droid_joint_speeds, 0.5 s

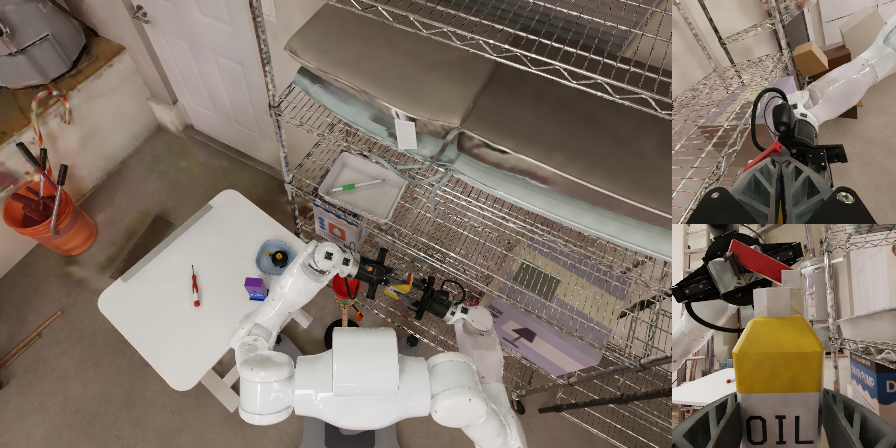R joints -115 -56 99 -104 45 -11 67, 321 -137 150, 39 90 19, 92 -39 -7, 46. L joints 59 -71 -54 -113 -8 25 -69, 298 -140 236, -17 -91 -37, -90 30 -31, 0. Camera -100 42 1297, 49 1 -87, 1 -100 -1

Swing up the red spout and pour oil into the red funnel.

[0.00, 0.00, 0.00, 0.00, 0.00, 0.00, 0.00, 1.00, -0.20, -0.07, 0.05, 0.13, -0.07, 0.06, 0.02, 1.00]
